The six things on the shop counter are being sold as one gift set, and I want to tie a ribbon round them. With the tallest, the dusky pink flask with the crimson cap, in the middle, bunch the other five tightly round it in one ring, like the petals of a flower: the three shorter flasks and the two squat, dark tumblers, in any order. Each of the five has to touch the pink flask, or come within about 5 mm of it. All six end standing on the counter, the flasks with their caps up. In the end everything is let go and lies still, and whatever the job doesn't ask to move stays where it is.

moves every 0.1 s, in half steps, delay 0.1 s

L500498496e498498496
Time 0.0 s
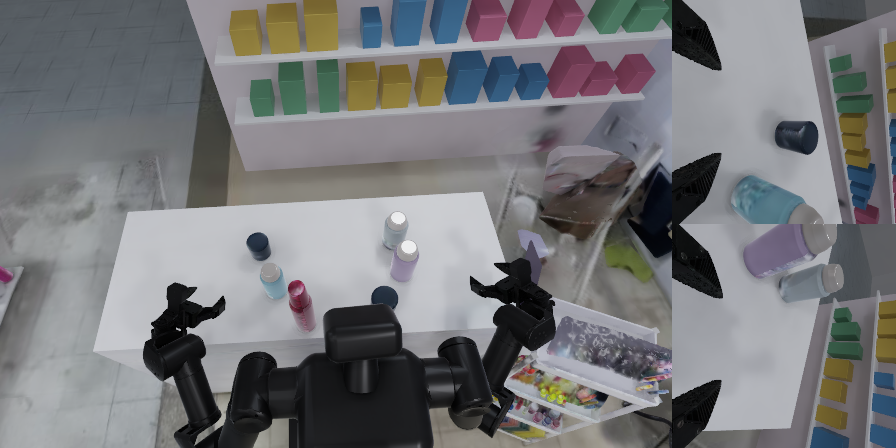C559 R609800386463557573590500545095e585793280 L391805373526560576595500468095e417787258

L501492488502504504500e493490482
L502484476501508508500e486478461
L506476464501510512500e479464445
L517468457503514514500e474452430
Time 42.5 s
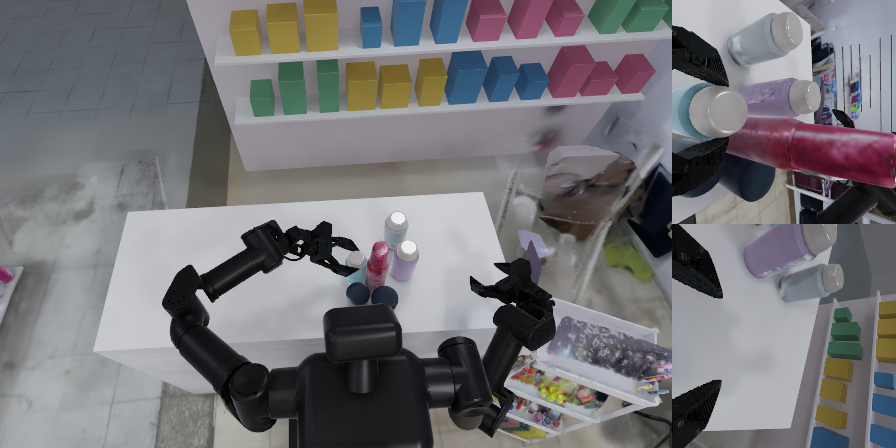C559 R609800386463557573590500545094e585793280 L513791388585553496495499400063e398743331

L502504498
L502504498
L502504498
L500504498
L500504498
L500504500
L500504500
L500504500
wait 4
L498504500500500500514
L498504500500500500512
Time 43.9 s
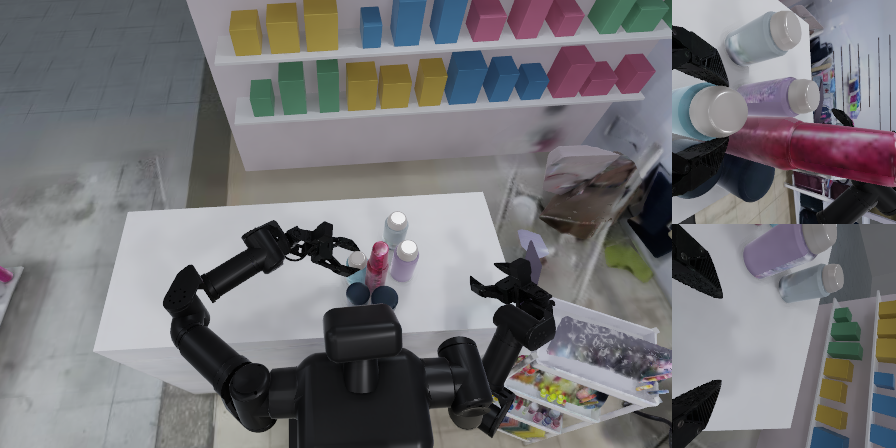C559 R609800386463557573590500545094e585793280 L514791388585552496495500400063e398743331

L498502500500500500510
L502492502500500498505
L502492502
L502494502
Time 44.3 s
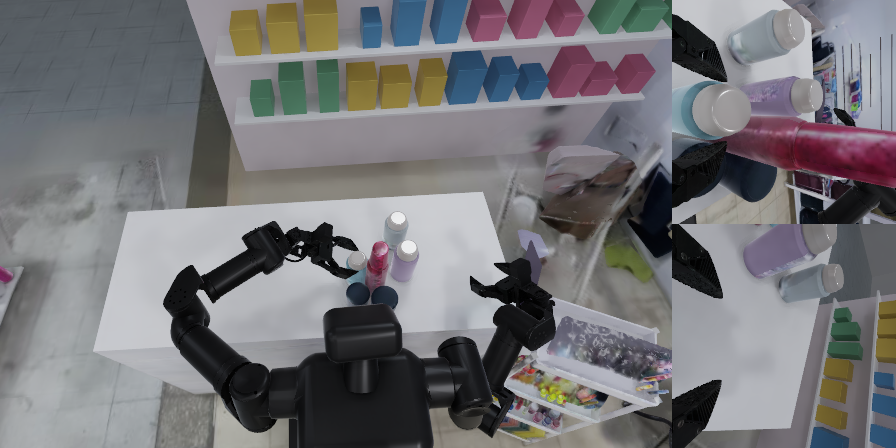C559 R609800386463557573590500545094e585793280 L514793388585553495495499400074e398744331

L500496500
hold
L484482501
L470466502
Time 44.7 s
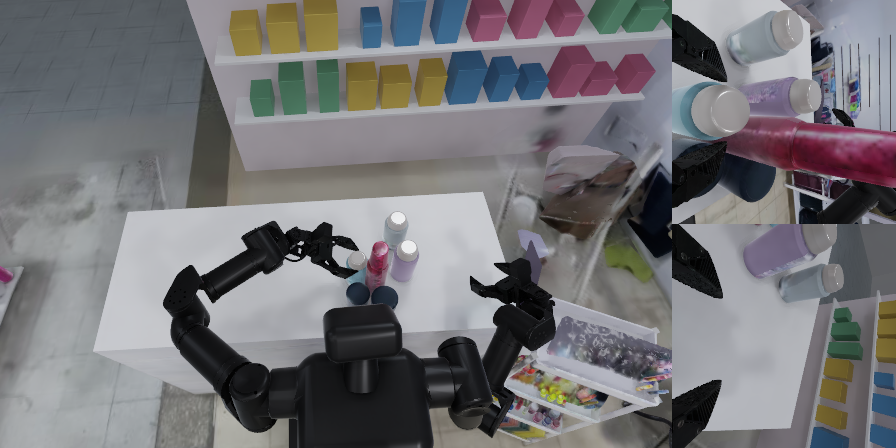C559 R609800386463557573590500545094e585793280 L513792388585552495495499400074e398743331

L456452505
L450446503
L445440507
L445436507
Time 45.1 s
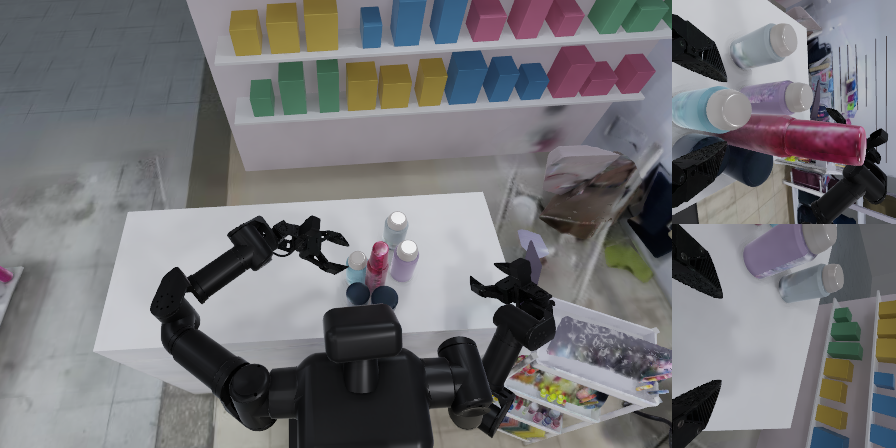C559 R609800386463557573590500545094e585793280 L504782388585552495495499400074e393738328

L468460504
L490488503
L500502496
hold
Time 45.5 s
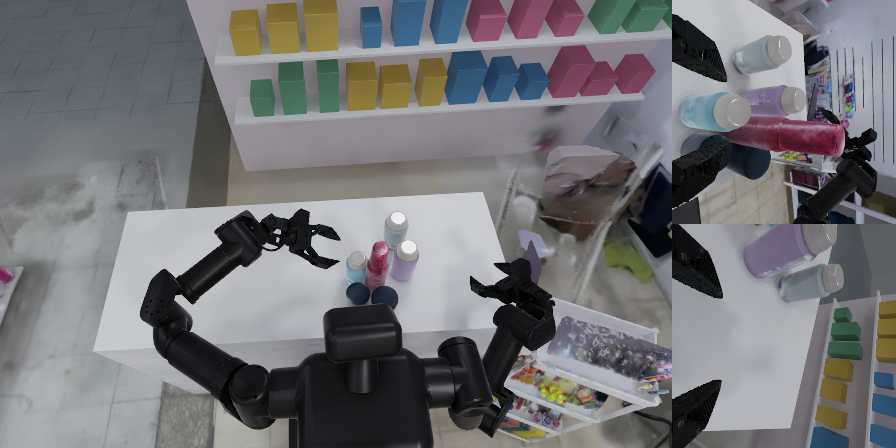C559 R609800386463557573590500545094e585793280 L499775389585552495495500400074e390735325

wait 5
R487492509502496500500e506498506
R454468535506482500500e520494525
R410438562508466501500e543486551
R375418572510452497500e559476574
R354412563508442493500e569464585
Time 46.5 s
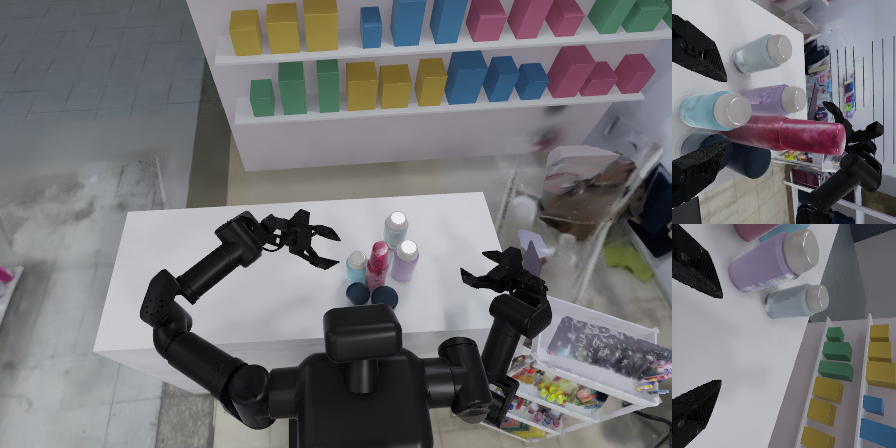C559 R596792394451554568581499559094e590791286 L499776389585552495495499400074e390735325

R347420540503438490500e577450589
R359436515497440484500e577438587
R386458493491446479500e571430577
R415480477487454479500e564428564
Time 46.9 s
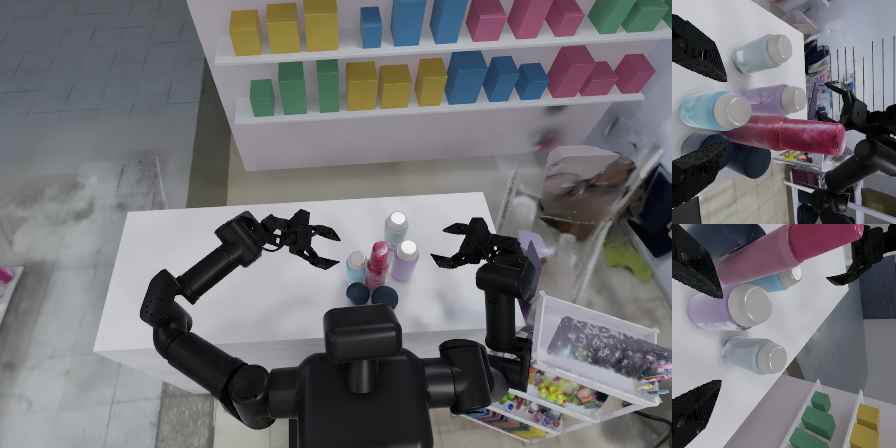C559 R565778399430558541548495588094e604781302 L499776389585552495495499400074e390735325

R448494473487466479500e553432547
R474502474487476483500e540446533
R491502483491486489500e525464520
R498500496498496494500e512484507
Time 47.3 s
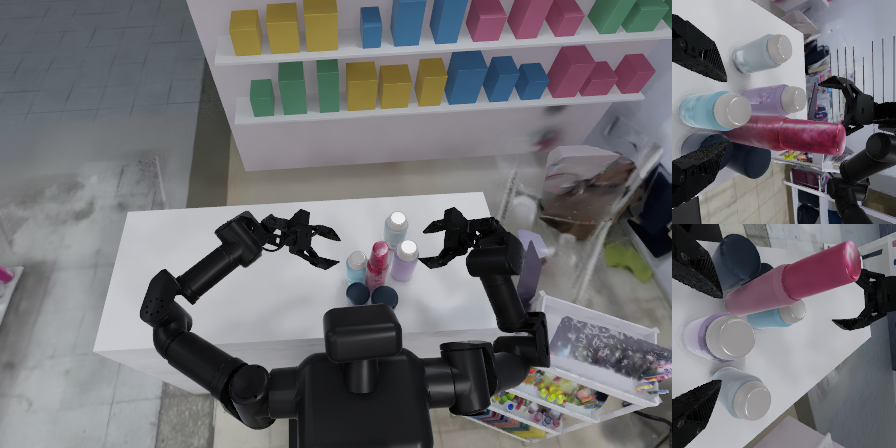C559 R554777394431569519526500596094e614770311 L499776389585552495495499400074e390735325

hold
hold
hold
hold
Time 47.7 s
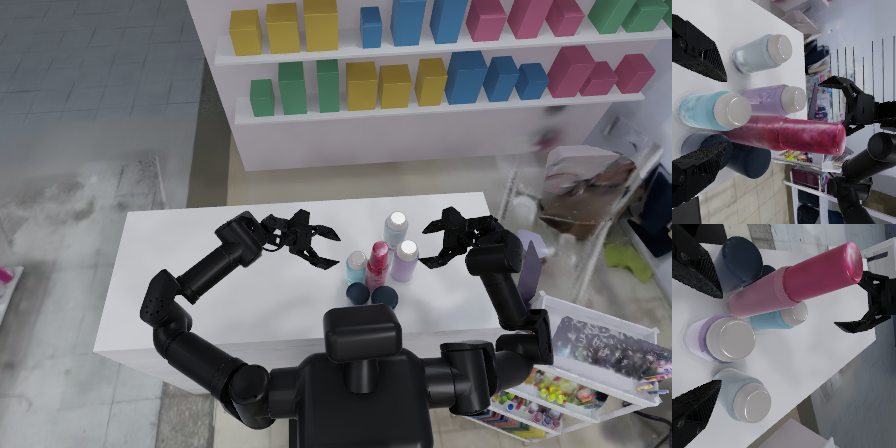C559 R554777393432571518526500597094e615768312 L499776389585552495495499400074e390735325

R494510502
R486518505
R482524503
R484524503e510490497
R486522503e514486495
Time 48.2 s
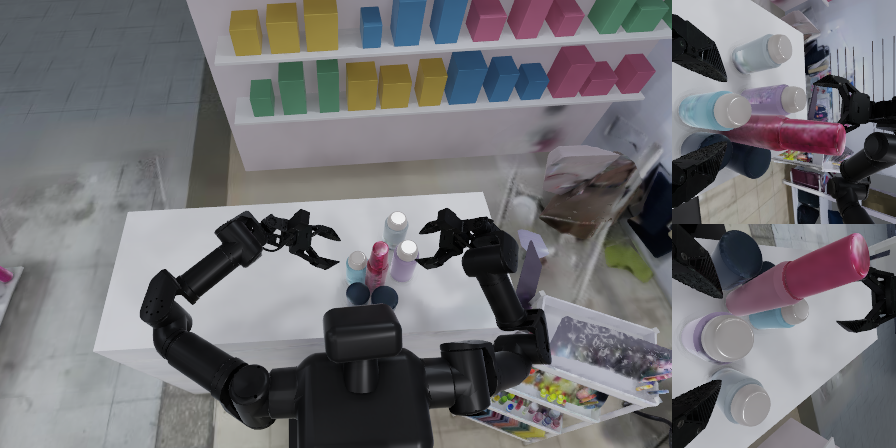C559 R552780394431570519525499597094e614769312 L499776389585552495495499400074e390735325

R494520502
R490518501
R488518501
R490516501
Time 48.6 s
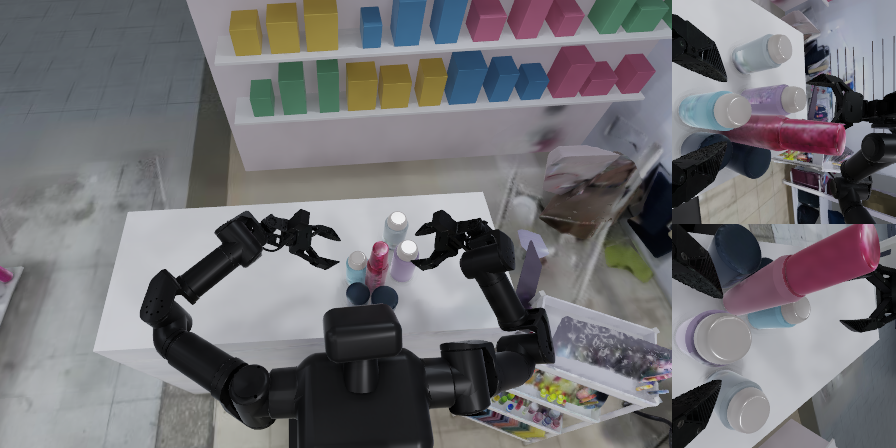C559 R550783395432571519526499597094e615768312 L499776389585552495495499400074e390735325

R490514501e502498500
R492512501e504496500
R496512502
R496510502
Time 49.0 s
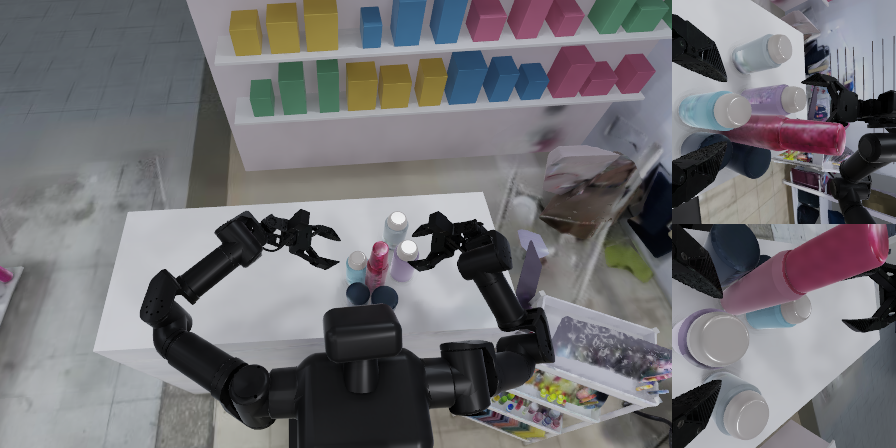C559 R548786395432571519526499597094e615768312 L499776389585552495495499400074e390735325

R496508502
R496504502498500500460
R498502500498500500460
R500500502500500502460
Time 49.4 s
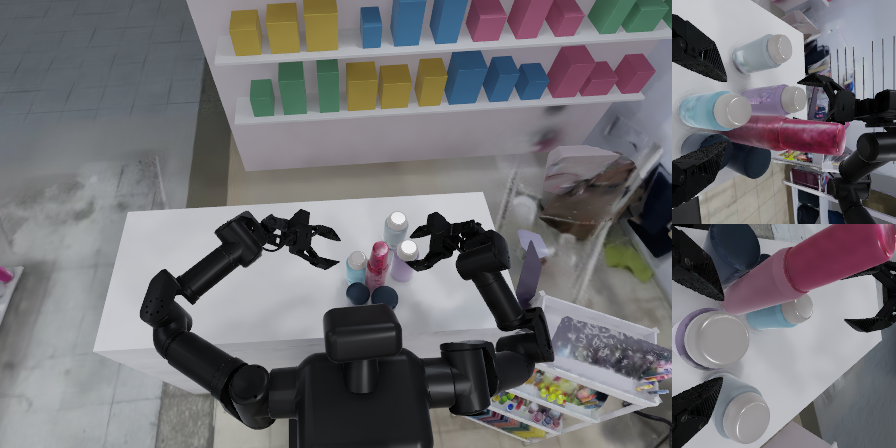C559 R547787395432571518525500597082e615768312 L499776389585552495495499400074e390735325

R500500500500500502460
R500500500500500500460
R500500500500500500460
R500500500500500500460
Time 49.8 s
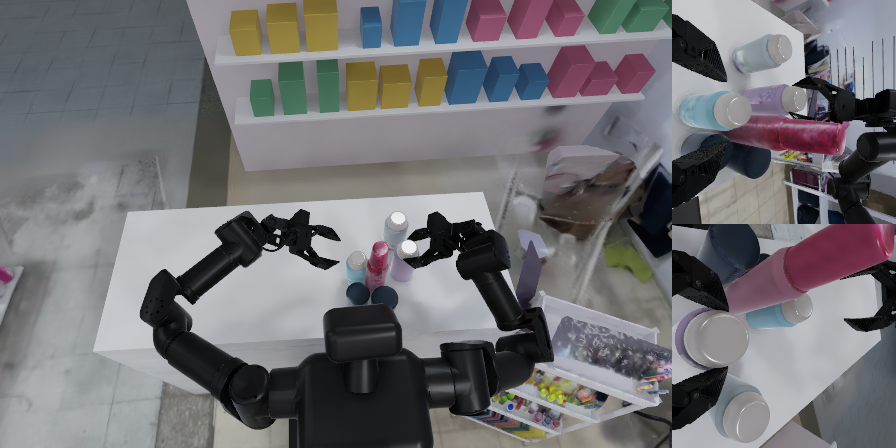C559 R547787396432571518526500597068e615768312 L499776389585552495495499400074e390735325

R500488500
R500476500
R500466502
R500476502
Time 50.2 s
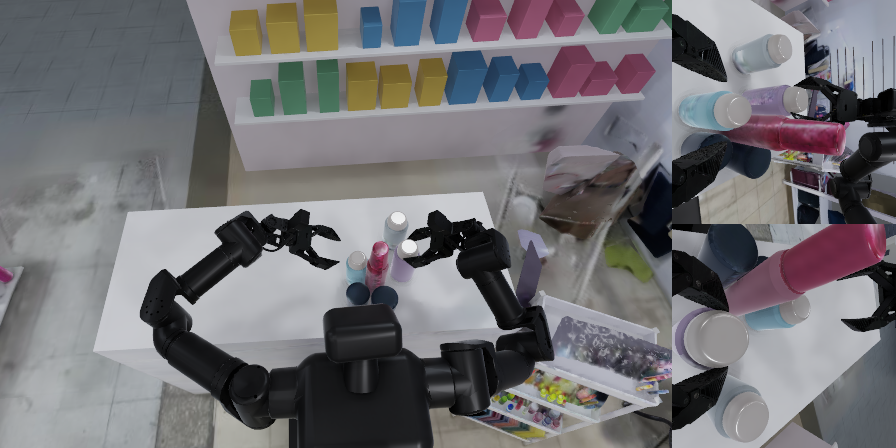C559 R547785395432571517526501597068e615767313 L499776389585552495495499400074e390735325

R500488502
R500496502
R500496502
R500496502
R500494502
R500496502
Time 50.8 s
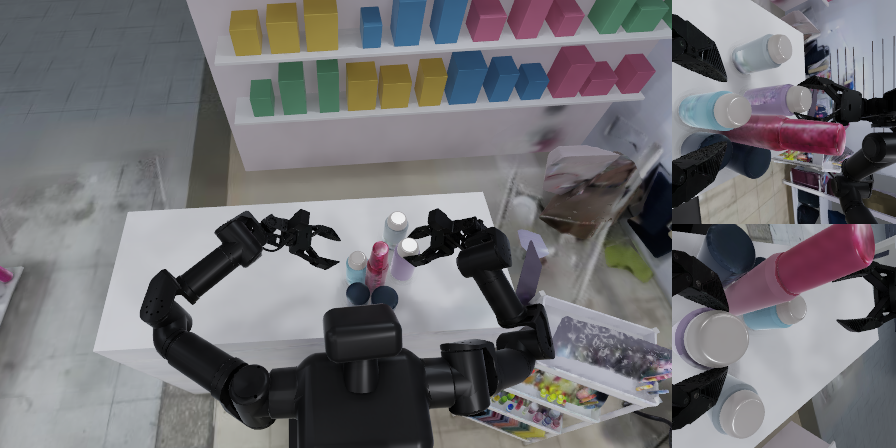C559 R547783395432571518526500597068e615767314 L499776389585552495495499400074e390735325

hold
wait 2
R490494501500490500490
R478490503500480500490
R486492505500488500490
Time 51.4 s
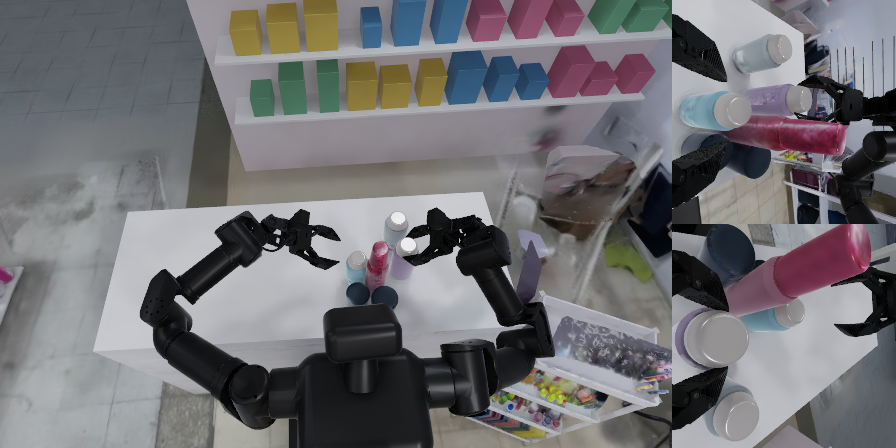C559 R545782395431571514520500598068e615766315 L499776389585552495495499400074e390735325

R486494507500486500490
R478494505500478500490
R478492507500480500490e502472530
R473494508500478502490e500470532
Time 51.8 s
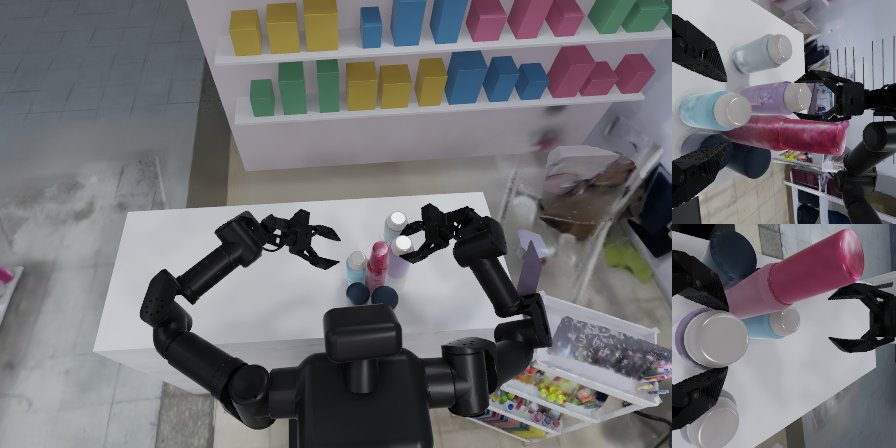C559 R541781396429571505507500600068e614763321 L499776389585552495495499400074e390735325

R479500509500476498490
R482502507500478498490
R477504509500480500490
R476508506500480502490e490480529
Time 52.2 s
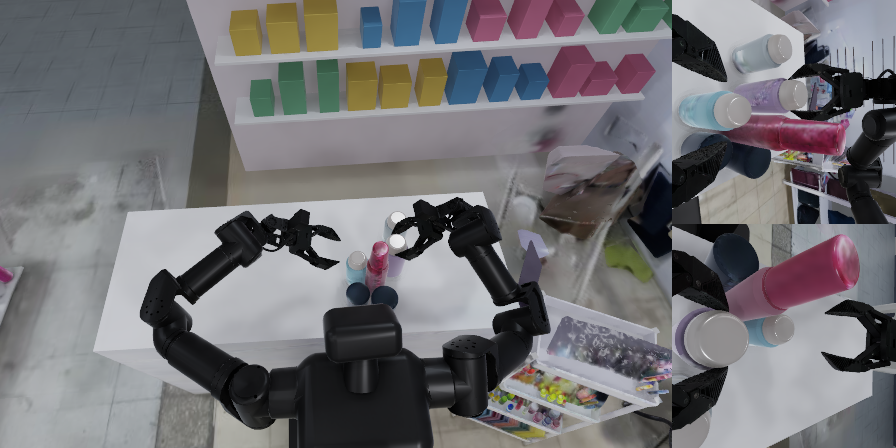C559 R536781397430571493490500599068e613759327 L499776389585552495495499400074e390735325

R476508504500480502490e492476528
R490506507500486498490
R488504505500488498490
R482504503500488500490
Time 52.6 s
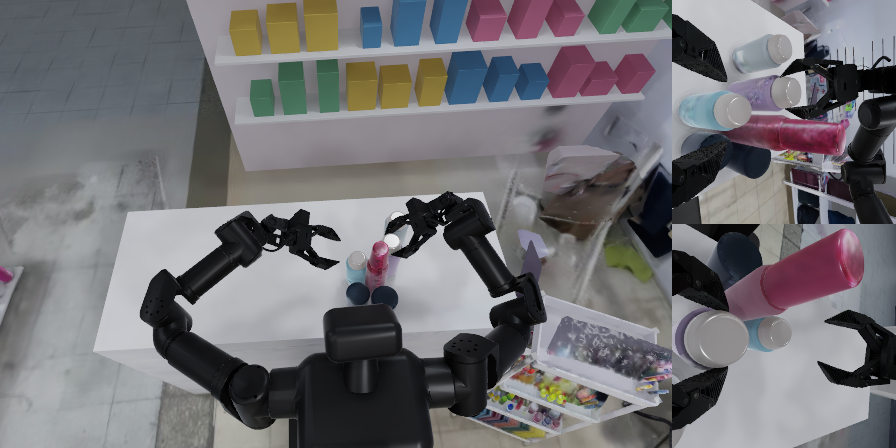C559 R533783397431571485478500598068e611756331 L499776389585552495495499400074e390735325

R482504503500488502490e493482520
R486506503500488500490e497476520
R498504506500494498490
R496502504498496500490
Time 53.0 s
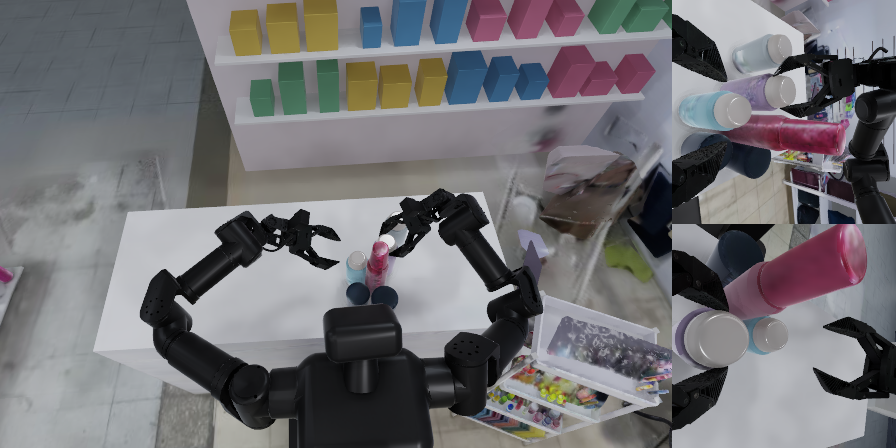C559 R529784397433571479469499595068e609754335 L499776389585552495495499400074e390735325

R490502501498492500490
R488504501500492500490e497482514
R488502501500494502490e503478512
R500504500
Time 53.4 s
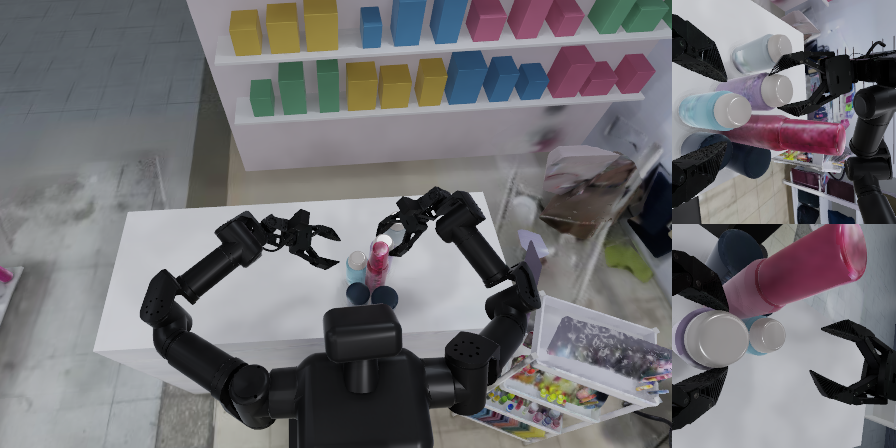C559 R527784397433570475465500594068e607752337 L499776389585552495495499400074e390735325

R500504498
R500504494
R499506490
R499506492e512484497
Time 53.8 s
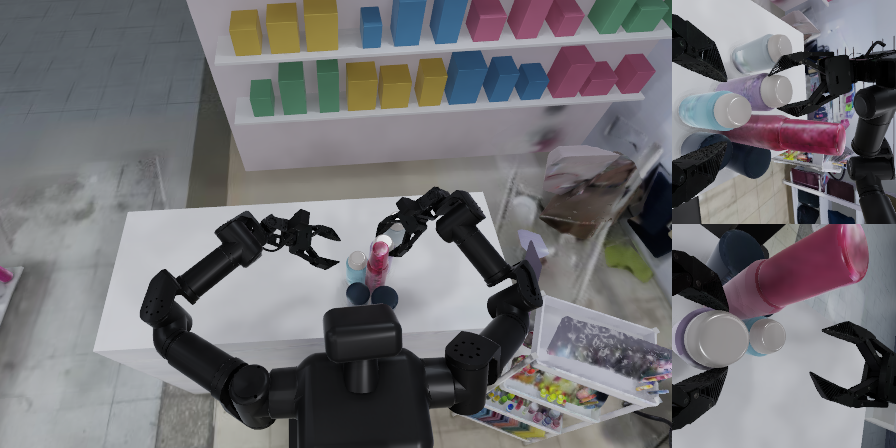C559 R527785397434571475464500593068e608750337 L499776389585552495495499400074e390735325

R498508494e512482499
R504506496
R500506496
R498506496
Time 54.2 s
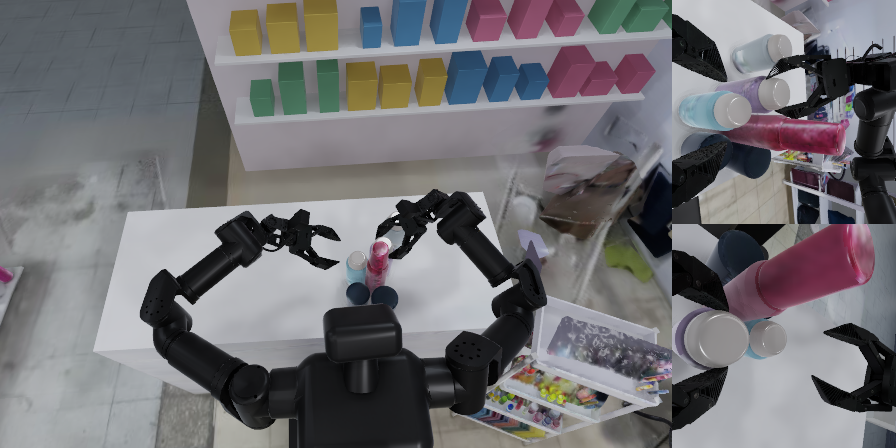C559 R527786396434570475464500593068e610749337 L499776389585552495495499400074e390735325

R498510494
R498508494
R500506496
R500504498
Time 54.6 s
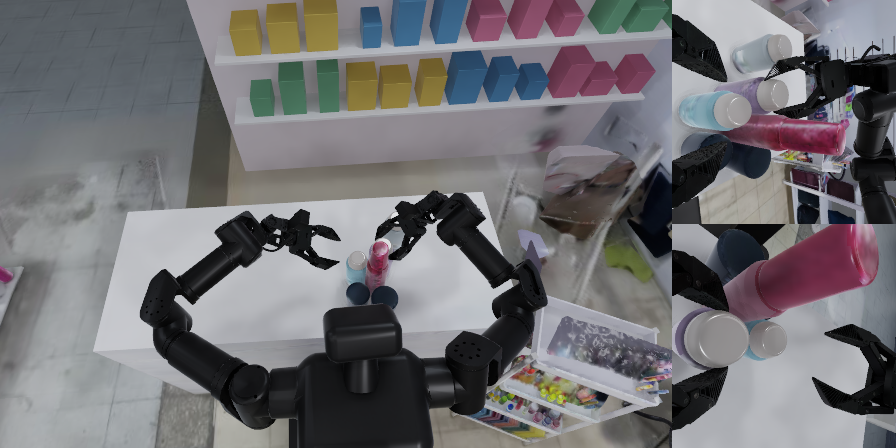C559 R527787395434571475464500593068e610749336 L499776389585552495495499400074e390735325

hold
hold
hold
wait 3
R500502500500500500514
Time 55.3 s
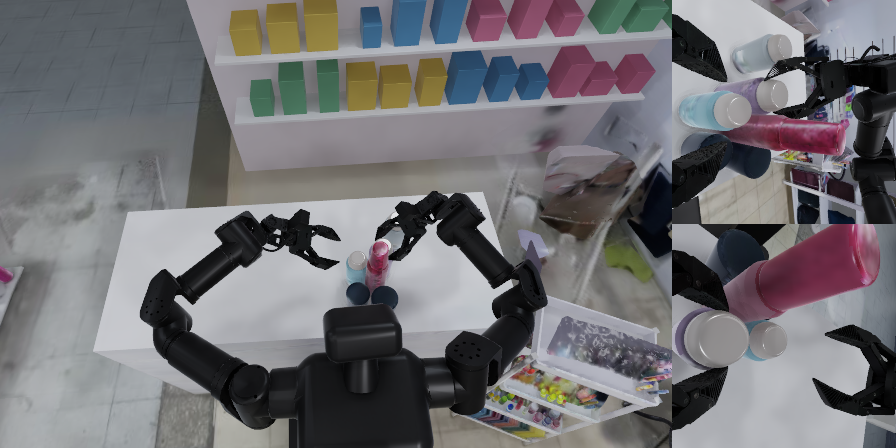C559 R527787395434570474464500593068e610749336 L499776389585552495495499400074e390735325

R500500500500500500513
R500500500500500498511
R500500500500500498505
hold
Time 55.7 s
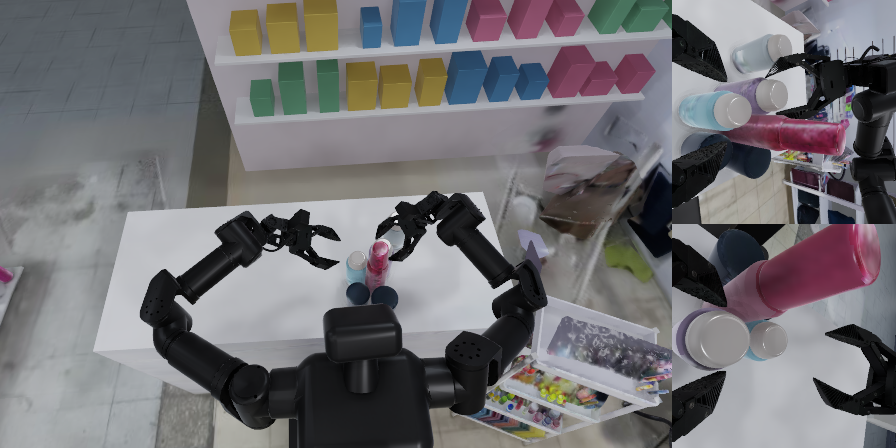C559 R527787395434570474464500593079e610749336 L499776389585552495495499400074e390735325

hold
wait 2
R508492503
R516484505
R517480509
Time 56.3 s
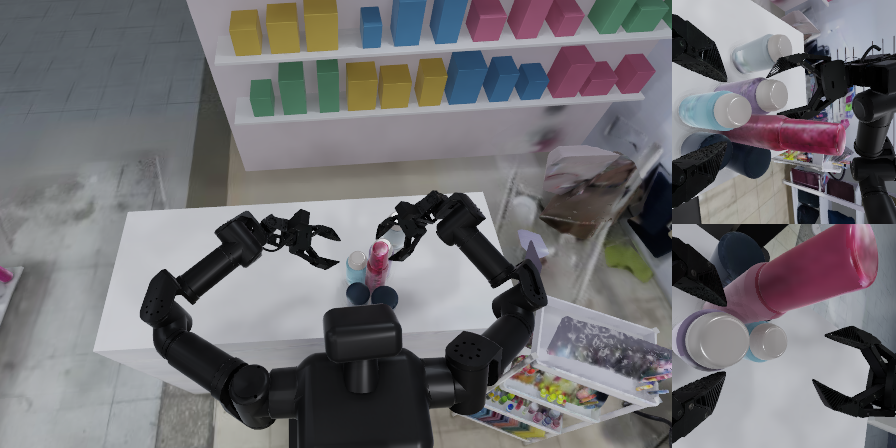C559 R527787395435571474463500593080e610749337 L499776389585552495495499400074e390735325

R519478511
R521478511
R523478512e512474501
R519480511e512472501
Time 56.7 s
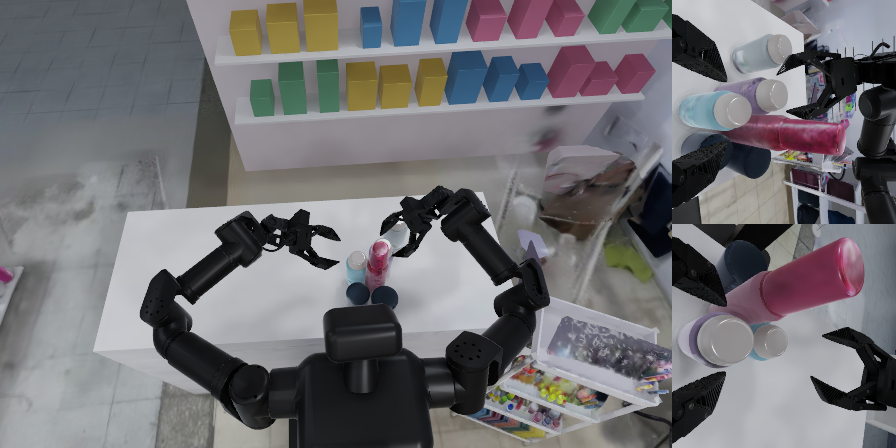C559 R531782396434571474463500593080e611746337 L499776389585552495495499400074e390735325

R523480513502502500514
R521478511500502500514
R523478510500502500511
R517482509500502500505
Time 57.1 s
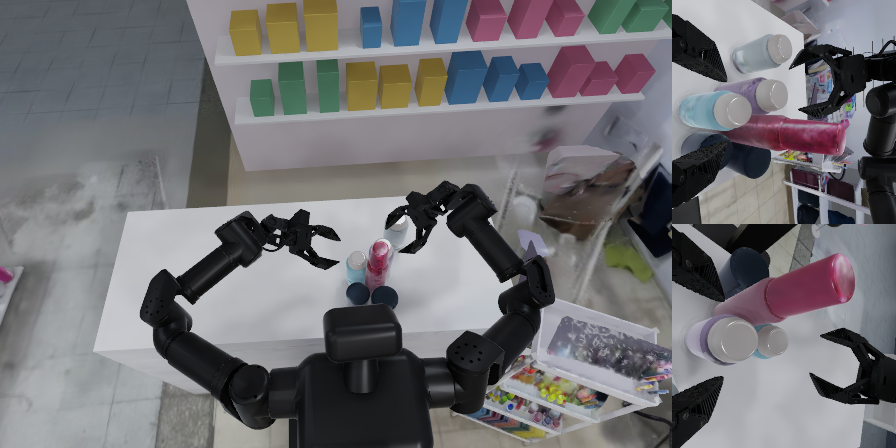C559 R534779398434571474463500593091e613743337 L499776389585552495495499400074e390735325

R510490507
R504496502e506488500
Re506490498
R506500502
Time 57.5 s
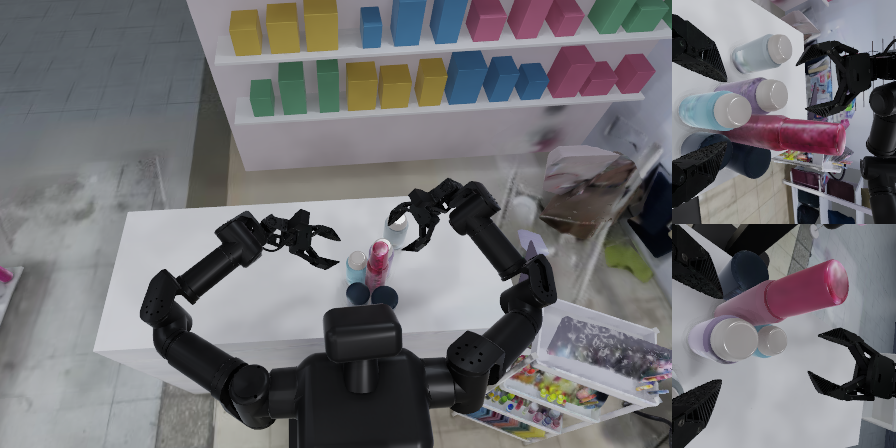C559 R535777398434571474464500593094e613741337 L499776389585552495495499400074e390735325

R504500504
hold
hold
hold
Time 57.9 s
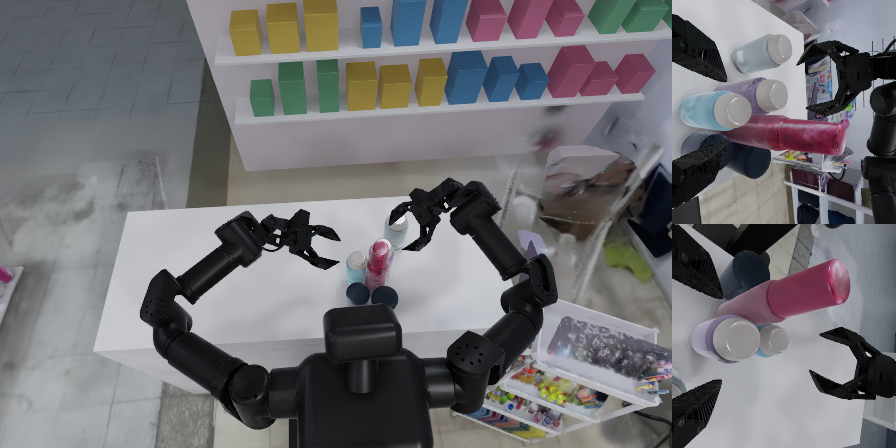C559 R536777398434571474464500593094e613741337 L499776389585552495495499400074e390735325

R503500514502504504500e498504500
R511502549501518512500e494514502
R525510586497534520500e486528503
R541522605494544526500e480536503
R552534603494546526500e480540501
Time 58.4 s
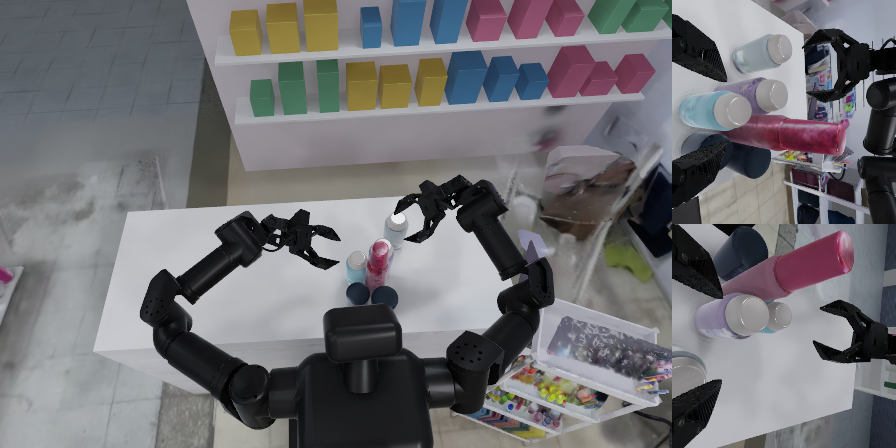C559 R540777412424564487480497598094e612744337 L499776389585552495495499400074e390735325

R553542582491540521500e482536499
R535534548493526516500e486526499
R513518517496512508500e494514498
R500506502
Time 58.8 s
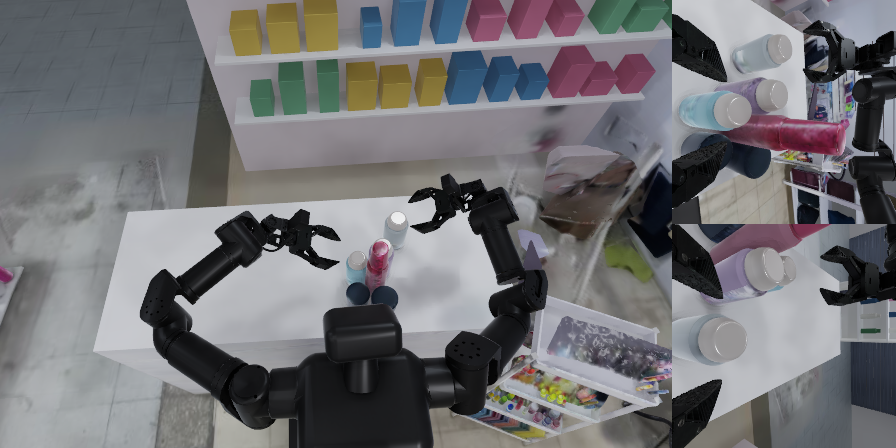C559 R549783426415553504505499600094e609749338 L499776389585552495495499400074e390735325

R496504500
R496502500
hold
hold
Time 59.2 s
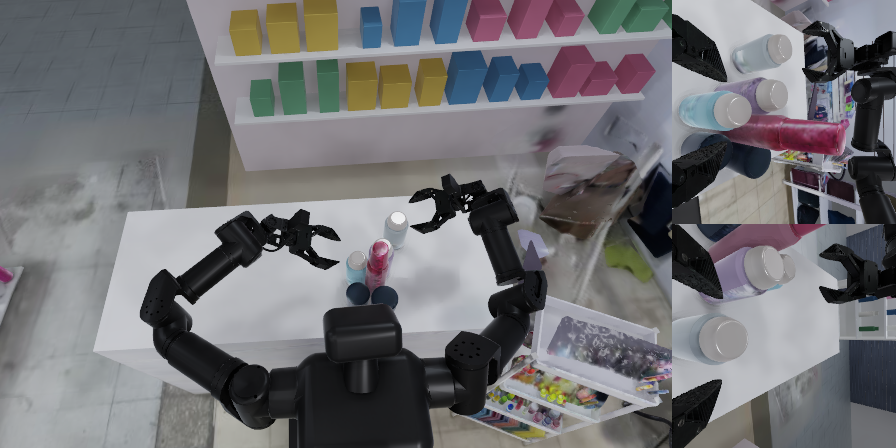C559 R549783426415553504505500600094e609750337 L499776389585552495495499400074e390735325

R492512499
R484520501
R480524501
R484520499
R484520499
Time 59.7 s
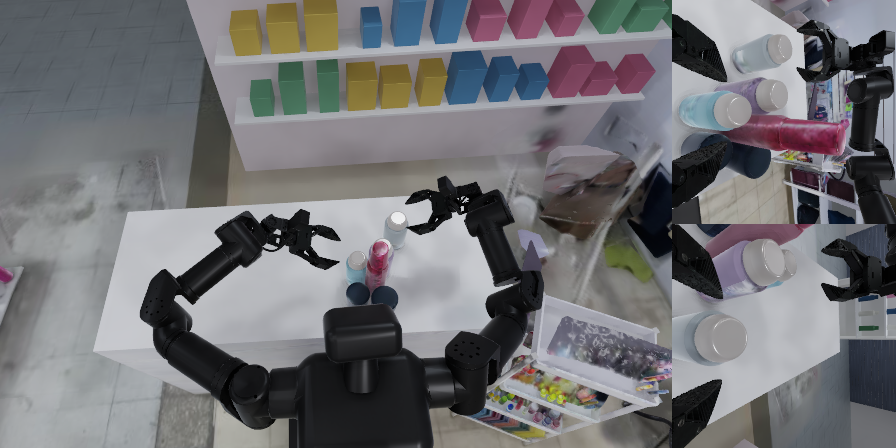C559 R546786427415552505506500600094e608751338 L499776389585552495495499400074e390735325

R484518499
R484518499
R488516499
R488516499
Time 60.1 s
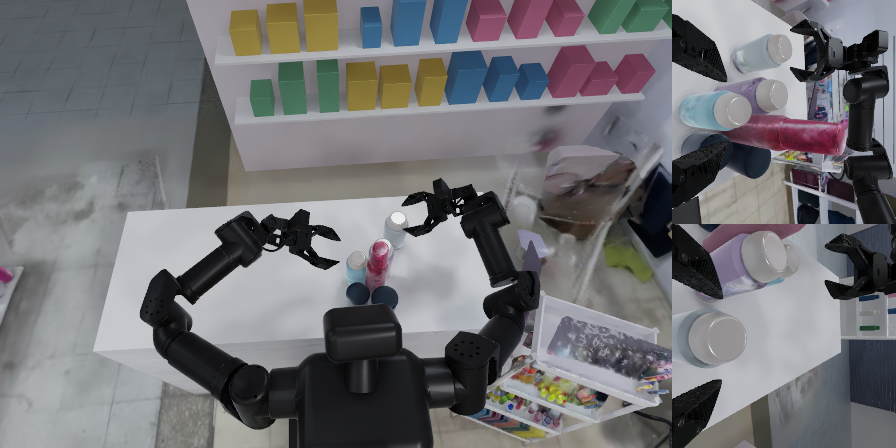C559 R543789427415552505505500600094e606753338 L499776389585552495495499400074e390735325

R488514499
R490514499
R492510497
R496506498500498498460
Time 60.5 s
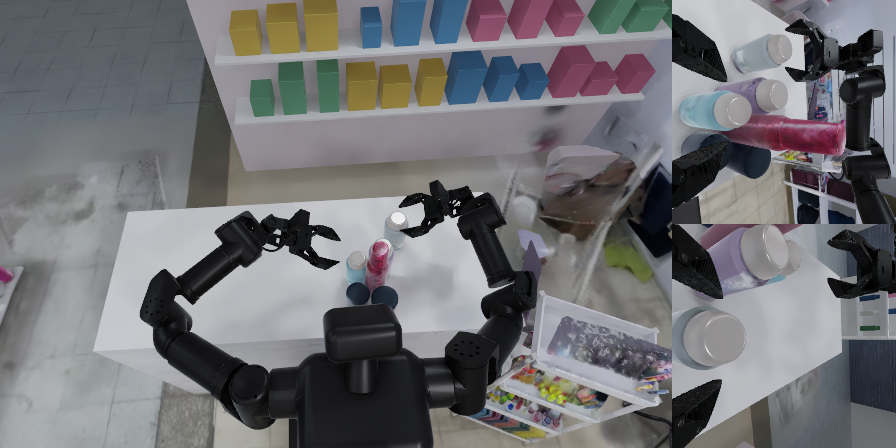C559 R541791427415552505506500600094e605754338 L499776389585552495495499400074e390735325

R498502498500498498460
R498500500502500500460
R500498500502500500460
R500498500500500500460
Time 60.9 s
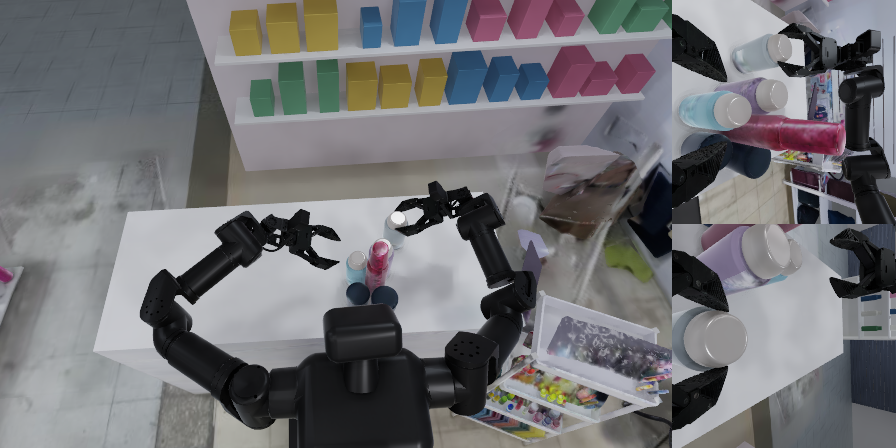C559 R541792427415553504505500600068e605754338 L499776389585552495495499400074e390735325

R500498500500500500460
R500498500500500500460
R500486500
R500476500
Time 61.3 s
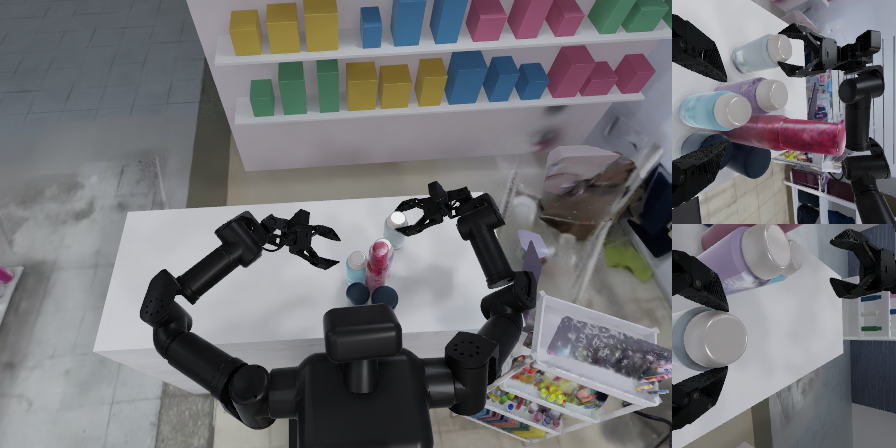C559 R541792427415553504505500600068e605754338 L499776389585552495495499400074e390735325

R500464502
R500466504
R500478504
R498488502
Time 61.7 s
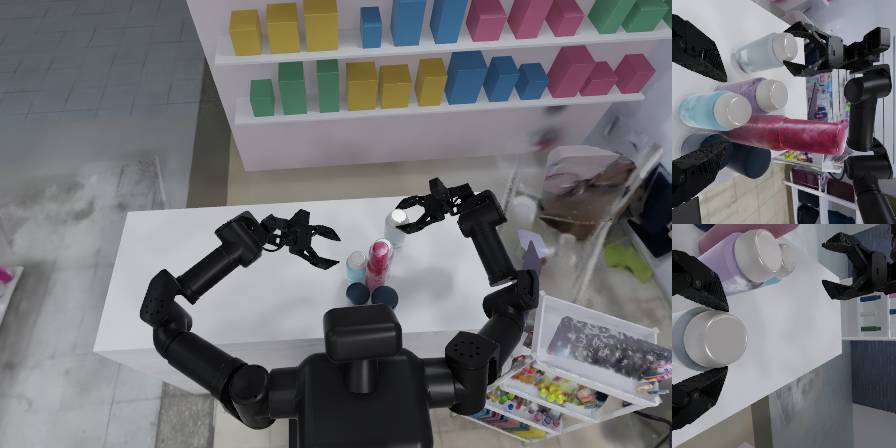C559 R541788427415553504505501600068e606752338 L499776389585552495495499400074e390735325

R498492502
R500492502
R500494502
R500494502
R500494502
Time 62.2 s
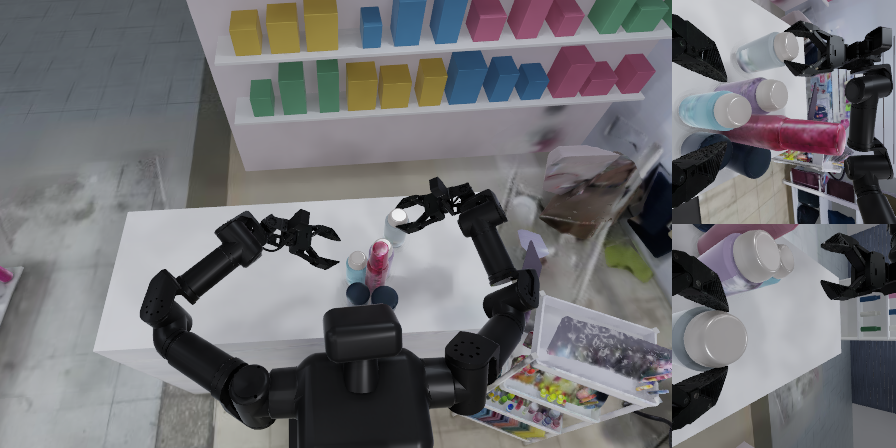C559 R541787427415553504505500600068e606752338 L499776389585552495495499400074e390735325

R500496502
hold
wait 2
R505498488
R511496479
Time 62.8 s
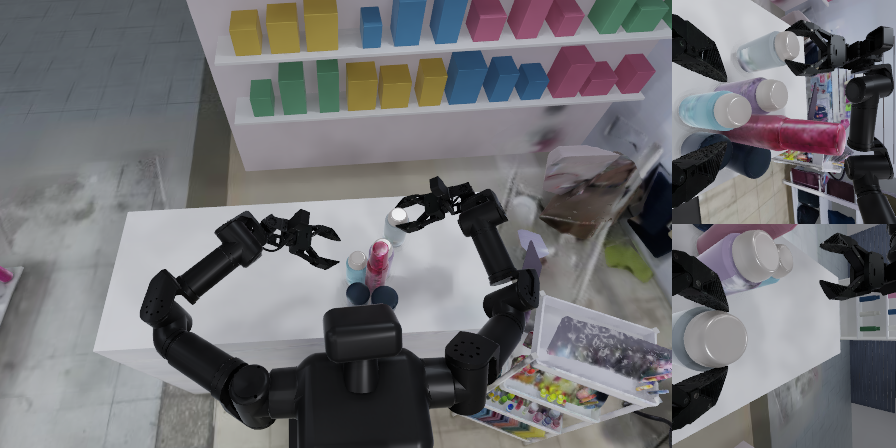C559 R541786427415553504505500600068e607752338 L499776389585552495495499400074e390735325

R516500473
R516502473
R511502479
R511502479
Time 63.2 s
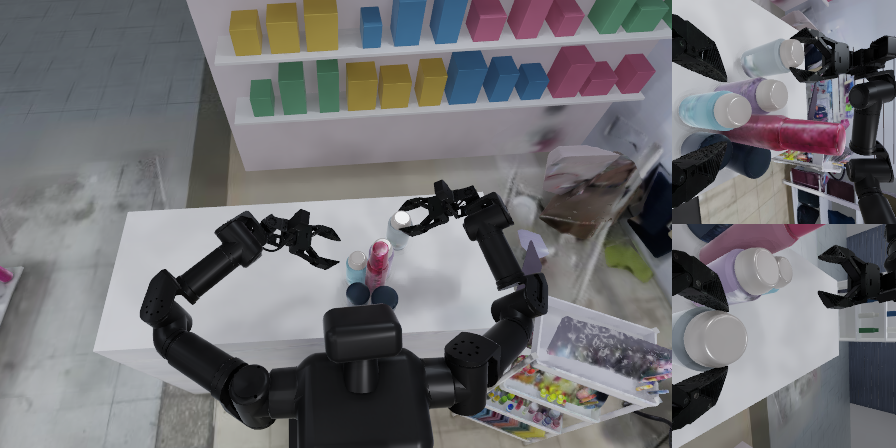C559 R544784422415553504505500600068e611752334 L499776389585552495495499400074e390735325

R512502475
R516502471
R516504471
R516504471
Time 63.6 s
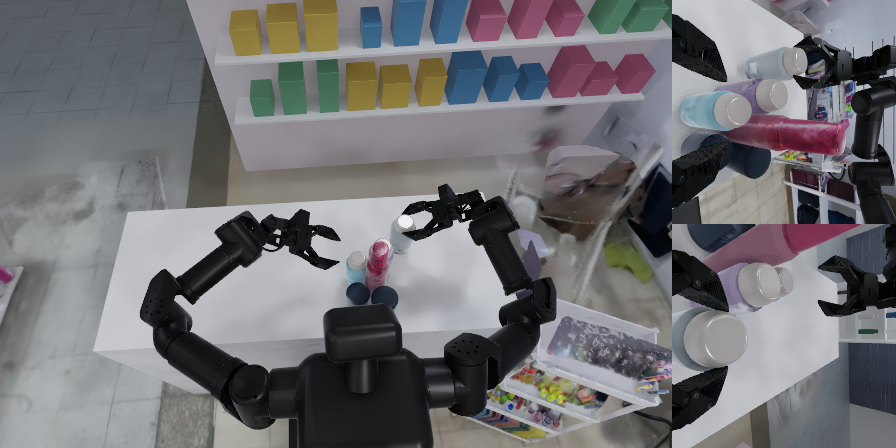C559 R546783417415553504505500600068e615751330 L499776389585552495495499400074e390735325

R514504471
R511504479
R511504479
R510504473
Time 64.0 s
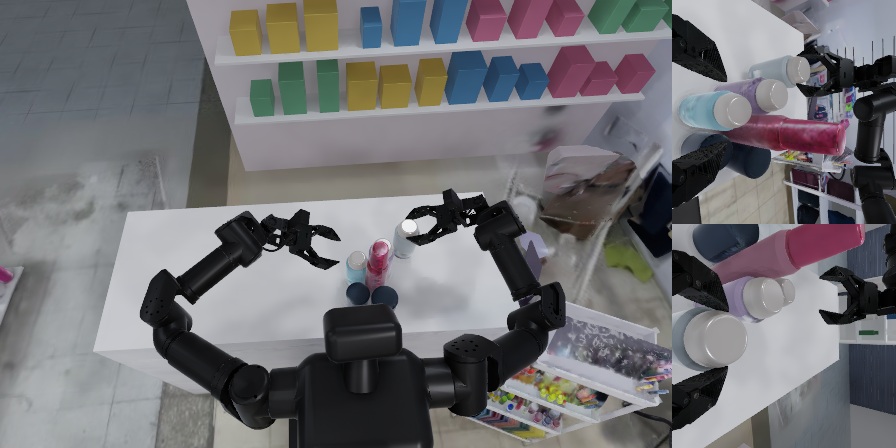C559 R548783413415553504505500600068e619750325 L499776389585552495495499400074e390735325

R512506471
R512508469
R512506469
R514504469
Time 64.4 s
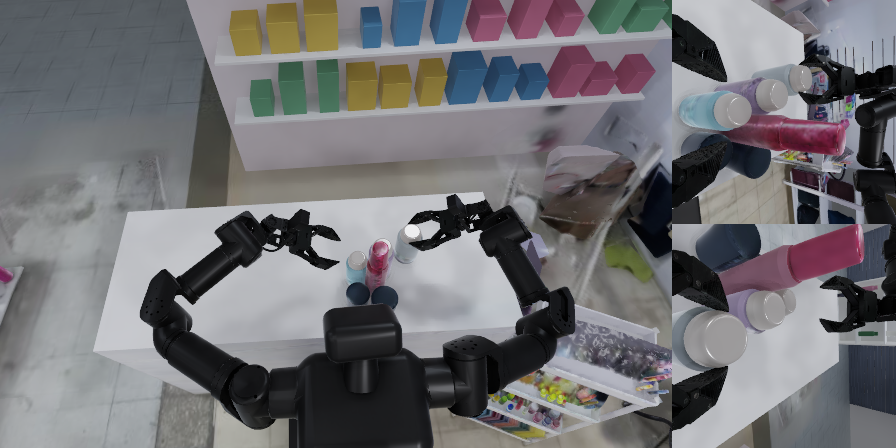C559 R550783407415552505505500600068e623749320 L499776389585552495495499400074e390735325

R512506475
R508508474
R504508470
R506508466
